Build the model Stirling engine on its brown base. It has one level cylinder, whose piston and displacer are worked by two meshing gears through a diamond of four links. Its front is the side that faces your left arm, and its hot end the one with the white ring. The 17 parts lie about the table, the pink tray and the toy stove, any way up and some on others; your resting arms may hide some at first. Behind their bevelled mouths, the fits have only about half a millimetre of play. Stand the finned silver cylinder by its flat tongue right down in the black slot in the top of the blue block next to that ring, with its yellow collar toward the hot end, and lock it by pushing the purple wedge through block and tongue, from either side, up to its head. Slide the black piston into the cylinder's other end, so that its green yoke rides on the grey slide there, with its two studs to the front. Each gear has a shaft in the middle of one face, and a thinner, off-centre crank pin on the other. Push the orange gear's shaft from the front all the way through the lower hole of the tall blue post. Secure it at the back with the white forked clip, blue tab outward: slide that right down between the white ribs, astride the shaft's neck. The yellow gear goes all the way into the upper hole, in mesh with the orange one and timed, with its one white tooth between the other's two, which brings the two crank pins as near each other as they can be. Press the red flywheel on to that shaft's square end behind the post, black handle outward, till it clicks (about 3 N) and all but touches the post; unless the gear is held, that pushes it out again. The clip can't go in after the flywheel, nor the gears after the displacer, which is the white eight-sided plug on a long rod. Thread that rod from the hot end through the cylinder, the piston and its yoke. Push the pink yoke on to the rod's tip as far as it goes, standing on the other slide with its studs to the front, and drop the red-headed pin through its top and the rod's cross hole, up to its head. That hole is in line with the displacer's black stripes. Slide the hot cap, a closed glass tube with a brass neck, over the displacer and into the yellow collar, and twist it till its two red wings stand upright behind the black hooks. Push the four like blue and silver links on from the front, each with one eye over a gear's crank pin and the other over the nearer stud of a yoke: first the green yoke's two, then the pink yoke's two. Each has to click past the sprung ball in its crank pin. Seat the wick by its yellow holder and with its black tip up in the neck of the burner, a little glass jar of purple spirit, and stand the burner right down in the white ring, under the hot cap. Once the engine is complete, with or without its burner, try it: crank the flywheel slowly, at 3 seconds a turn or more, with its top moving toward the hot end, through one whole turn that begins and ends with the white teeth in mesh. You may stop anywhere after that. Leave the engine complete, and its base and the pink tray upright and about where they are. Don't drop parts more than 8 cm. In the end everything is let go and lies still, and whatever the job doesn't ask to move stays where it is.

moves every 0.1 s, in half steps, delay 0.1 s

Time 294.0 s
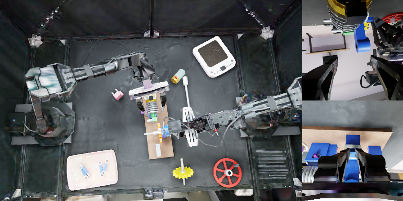C576 R528743276451587494516502401010 L507718290525556421596492525054

R500504496
R500500500
R500500500
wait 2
R500502500500500500521
R500502500500500500521
R500502500500500500516
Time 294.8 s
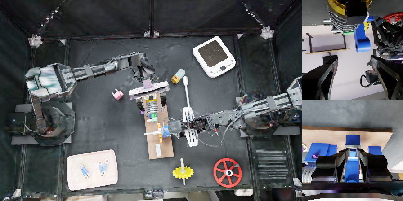C576 R528743276451587494516502401020 L507718290525556421596492525054

hold
hold
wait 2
R512480501
R522460501
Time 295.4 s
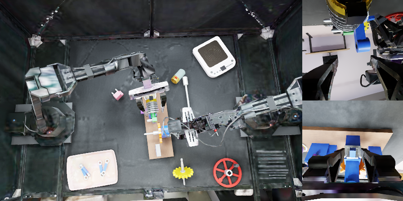C576 R528743276451587494516502401029 L507718290525556421596492525054

R530444502
R532440500
R522460499
R510480497
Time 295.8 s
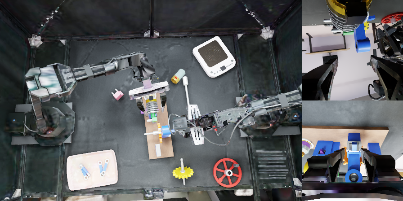C576 R533735277451587495514502401029 L507718290525556421596492525054

R504494494
R502494494
R500496494
R500496494
R500496494
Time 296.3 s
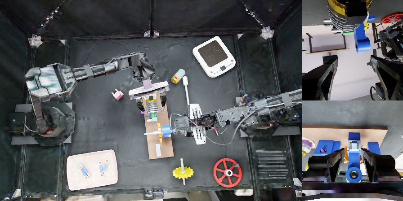C576 R533734277451587495514502401029 L507718290525556421596492525054

R500496496
hold
hold
hold
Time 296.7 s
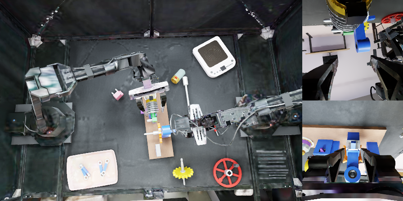C576 R534733277451587495515502401029 L507718290525556421596492525054

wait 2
R492500471505498490500
R486498443509496479500
R479494422510496475500
R481494419514498475500
R485494419516500477500
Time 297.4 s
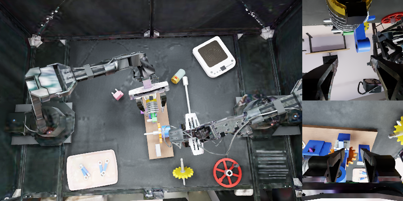C576 R532734267462592498518505402029 L507718290525556421596492525054

R487494417518500477500
R490494445513502485500
R498494446515504489500 L507484484506500504500
R500494440519506489500 L512466469513502509500
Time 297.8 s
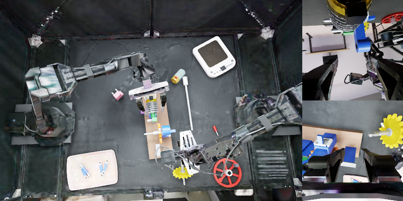C576 R531734254474596507520512403029 L507718290525556421596493525054

R505494422523504487500 L515450455517504509500
R504494442517502491500 L512456467512504503500
R510494447516506495500 L512468463516504503500
R514494443520510495500 L515478455522502505500
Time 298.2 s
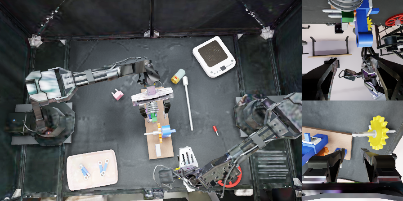C576 R533734243482597519520522405029 L509713283519563425597498523054

R521496427526508496500 L518478439526502506500
R518496443518504497500 L513482451518502503500
R519504453518506501500 L515482451520500499500
R519514459522510503500 L520486445524496500500
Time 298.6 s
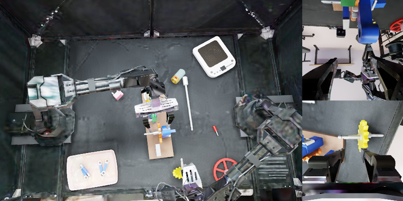C576 R537735232486594532518534408029 L511713273514573433598502522054

R527520454526510504500 L520488433528496500500
R520508463516506503500 L519492421526498496500
R507496482508504505500 L519496425524498494500
R494490502502504504500 L518498437523496491500
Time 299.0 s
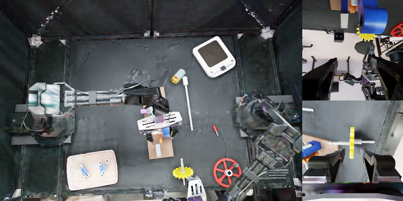C576 R542739225488589543516545412029 L514714261513582444597501524054

R490488505500504504500 L515496455516496493500
R492488503500504504500 L512504469512498493500
R490488503500504506500 L509512479511498493500
R492490503 L509518483508498495500
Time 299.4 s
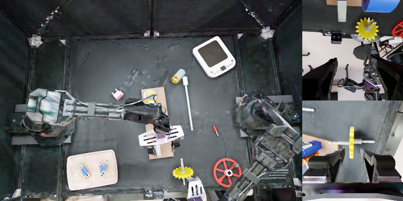C576 R542739225487589544515546412029 L516715252516586452597496525054

R496492504 L505520484506498496500
R496494502 L501520486506498498500
R498496500 L501520488
R498494498 L501518490
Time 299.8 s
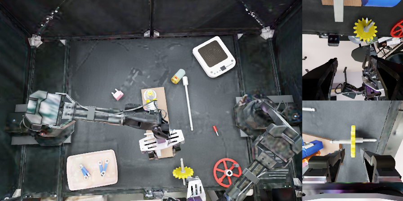C576 R541739226487589545513546412029 L517717249519588455596493526054

R500496500 L501518492504498500500
L501518492
L500516494504498500500
L500514496
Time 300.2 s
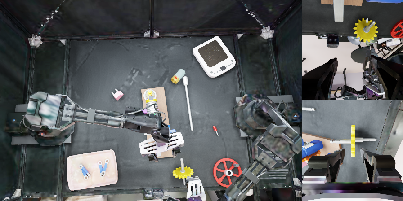C576 R541738225487589544513546412029 L517719247519588457596492526054

L500510500
L500510502
L500506502
L500508502
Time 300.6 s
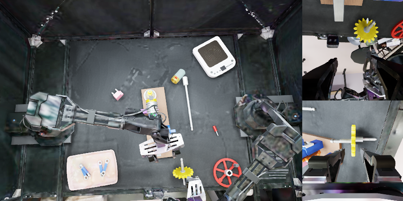C576 R541738225486589544513546412029 L518720247520588457596491527054

L500506500
hold
hold
hold
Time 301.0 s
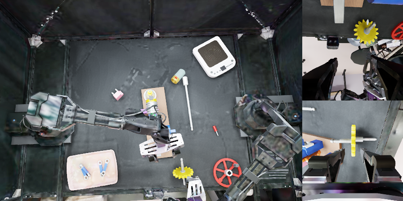C576 R541738225486589544513546412029 L518721247519589458596492527054

hold
R497516508498500498500
R495528514
R497532518
R497530520500500496500
R499530516
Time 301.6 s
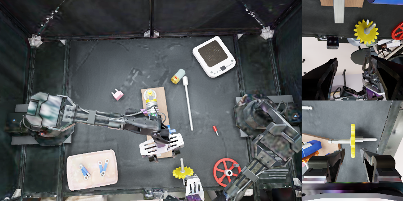C576 R540741227486589543513545411029 L518721247519589458596492527054

R501528516
R501526514
R501526514502498498500
R501524514
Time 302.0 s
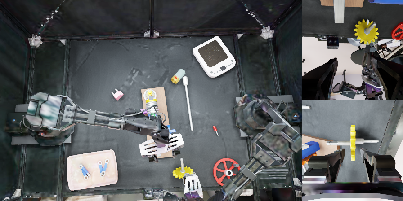C576 R540744228486590542514544411029 L518721247519589458596492527054

R501524514
R501522516
R501516512
R501512510
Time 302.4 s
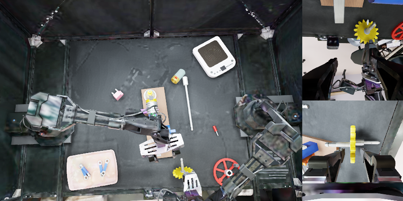C576 R539747229486590542514544411029 L518721247519589458596492527054

R501510508
R501510508
R501510508
R502508504
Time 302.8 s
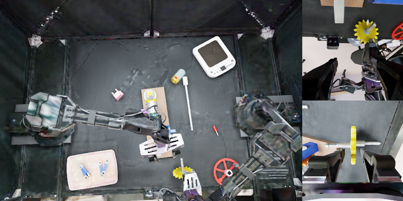C576 R539747230486589542514544411029 L518721247519589458596492527054

R502506502
R502506500
R502504500
R500504500
hold
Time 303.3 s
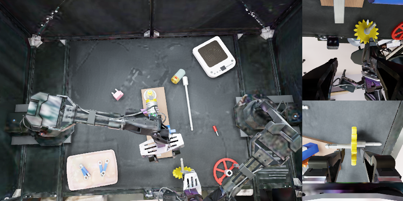C576 R539748230487589543514545412029 L518721247519589458596492527054

R500502500500500498471
R500500500500500500470
R500500500500500500484
R500498498498500500491
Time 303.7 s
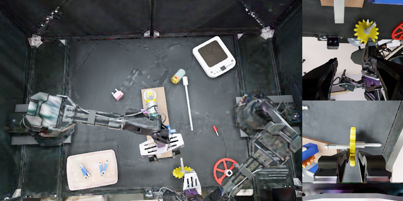C576 R540748230487589543514545412010 L518721247519589458596492527054

R500500500500500500491
R500500500500500500491
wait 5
R500480500 L488492527492500503500
R500462500 L474484552483500509500
R498444498 L467474576477500513500
R496448494 L478472565484496507500
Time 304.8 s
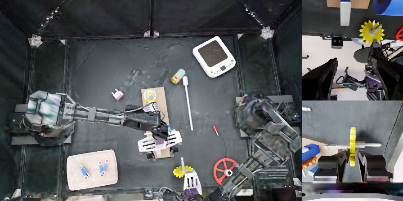C576 R540747231488589545515546412010 L515721250515587453597498526054

R480436493494506506491 L474468558480498505500
R467422490491512509491 L464464554474502502500
R456414491491516511491 L460460565470500504500
R450426497491522513491 L459458573468498502500
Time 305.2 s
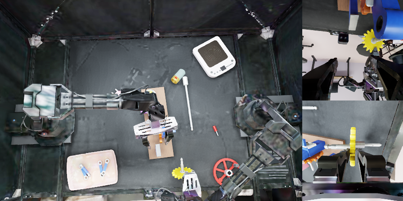C576 R537737230488589543510545411010 L509717261511580441597506525054

R446440498491528515491 L457454569466500498500
R450458501491528513491 L462456558470500496500
R447466507491530513491 L462458558468498492500
R443468508491532515491 L456458557465500488500
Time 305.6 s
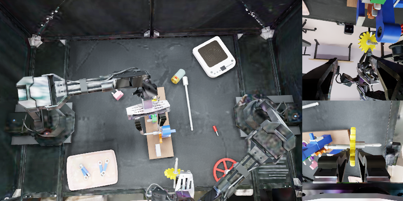C576 R529729230488590541492540409010 L503711272511568427597510524054

R453474507493526514491 L465462550471498488500
R451476511491528515491 L465486550471496486500
R445474514491534517491 L461506550469496482500
R436474522489540519491 L472506536477496488500
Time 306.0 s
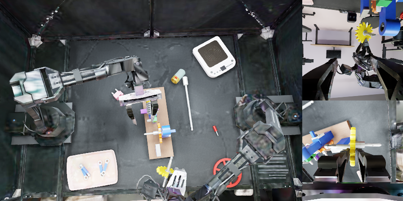C576 R520726232488591539473535410010 L496708281515552416597507522054

R436478530489542519491 L487500521488496495500
R438478532489542519491 L496494504
R442480532491542519491 L498496500
R443482536491542519491 L498494498
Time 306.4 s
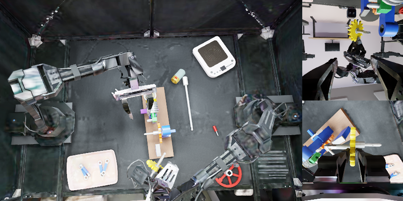C576 R510724237488592537447526419010 L493709285519546413597505524054

R445484538491540519491 L498496500
R449484545491542519491 L500496500
R451484547491542519491 L500496500
R455486549491542517491
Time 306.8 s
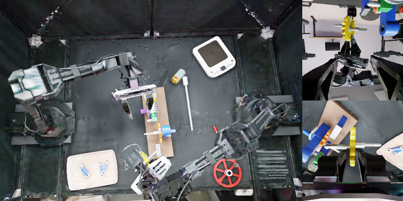C576 R501723244488593536426516435010 L493708284518545413597505523054

R457486551493542518491
R462486554493542518491
R466486556493542518491
R474484556493540516491
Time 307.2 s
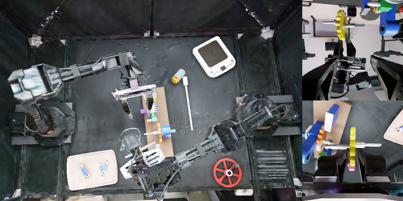C576 R494723253490593535410506456010 L493708284518545413597505523054

R480486553495538514491
R487484543497528510491
R502482530500520504491
R513480519500512502491
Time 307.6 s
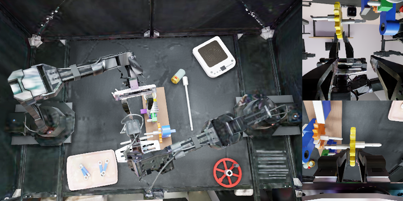C576 R491723262492593535403500477010 L493708284519545413597505523054

R515480515500510500491
R515470515500508502491
R515468515500508502491
R515464515500508502491
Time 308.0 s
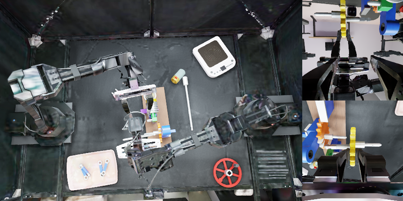C576 R493724265496593537402503482010 L493708284519545413597505523054

R515468513500506502491
R515468513500506502491
R509468509500506504491
R506470506500504506491
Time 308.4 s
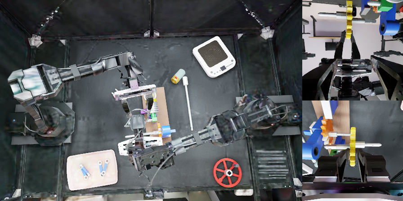C576 R495723267499593537401505486010 L493708284519545413597505523054

R504472504
R502474502
R502474502
R502474502
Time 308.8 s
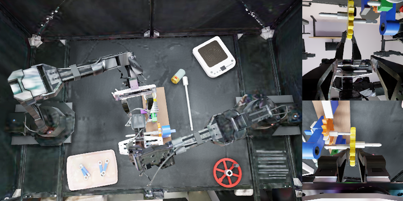C576 R495723267499593538401504487010 L493708284519545413597505523054

R502478500
R500488500
R500496500
hold
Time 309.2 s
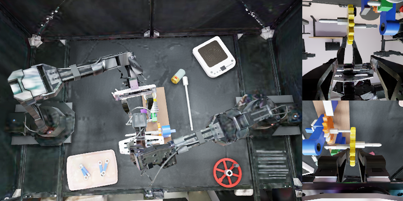C576 R496720268498593537401502487010 L493708284519545413597505523054

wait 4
R506498500500500498491
R512498501500502496491
R516500501
R516502501502502496491
R510502501
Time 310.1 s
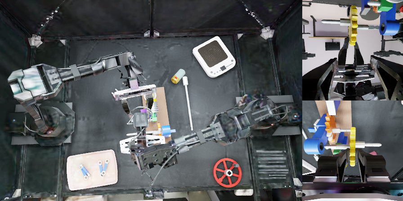C576 R497719268499593538401503489010 L493708284519545413597505523054

R506506502
R504504498
R504504500
R502504500
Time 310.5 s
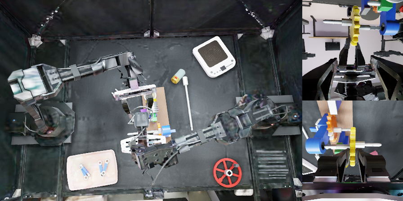C576 R498719268500592538401504490010 L493708284519545413597505523054

R504504498
hold
hold
hold
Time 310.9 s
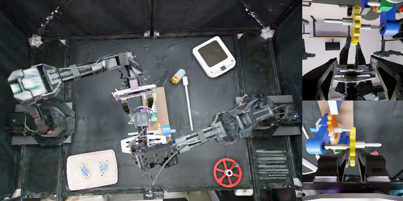C576 R498719269500592538401504489010 L493708284519545413597505523054

hold
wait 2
R502500500
R506500500
R508500499
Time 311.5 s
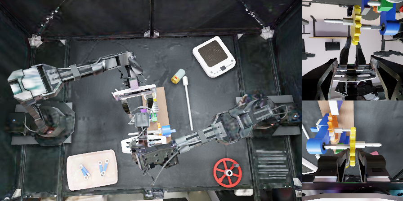C576 R498719268500592539401505489010 L493708284519545413597505523054

R508500501
R512500501
R514502501
R512502501
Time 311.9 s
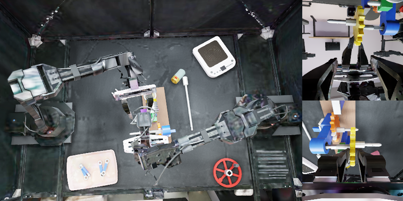C576 R500719269500592539401504489010 L493708284519545413597505523054

R516502501
R518498501
R514498501
R514498501
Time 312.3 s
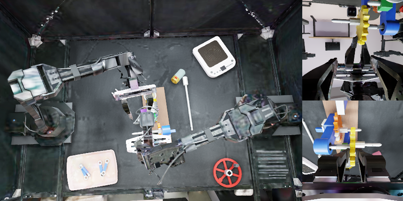C576 R502720269500592539401504489010 L493708284519545413597505523054

R516498501
R514498503
R514500503
R518502501
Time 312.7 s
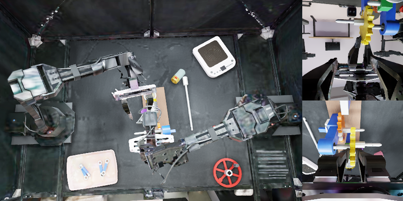C576 R505720269500592539401504489010 L493708284519545413597505523054

R514500503
R514500503
R516500501
R514500501
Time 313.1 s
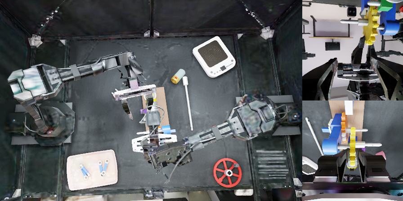C576 R507720270500592538401504489010 L493708284519545413597505523054

R514500503
R516500503500498500491
R514500501
R514502503
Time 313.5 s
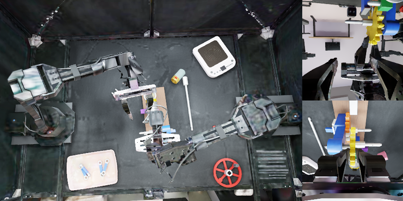C576 R510720270499592538401504489010 L493708284519545413597505523054

R516500503
R514500503
R514500503
R516500503
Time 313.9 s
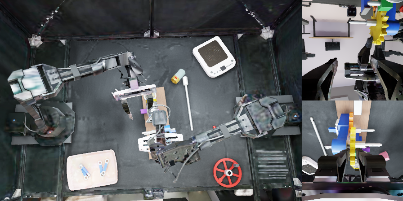C576 R512720270499592538401504488010 L493708284519545413597505523054

R514500505
R508500503
hold
hold
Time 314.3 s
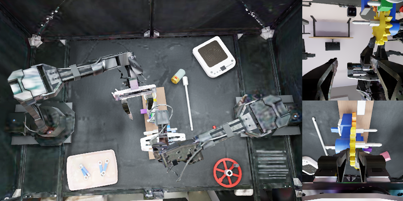C576 R514719270499592538401503488010 L493708284519545413597505523054

hold
R502500500500500500520
R502500502500500500520
R502502500500500500515
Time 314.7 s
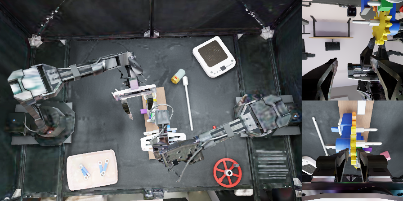C576 R514719271498592538401503488020 L493708284519545413597505523054

R498510498
R498510500
R498510500
R498508498
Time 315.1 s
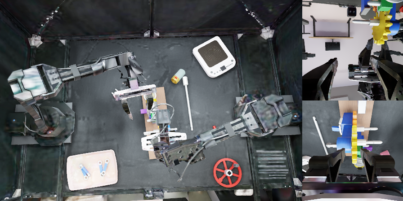C576 R514718271498592538401503488028 L493708284519545413597505523054

R499488490
R501466482
R500446476
R498440474
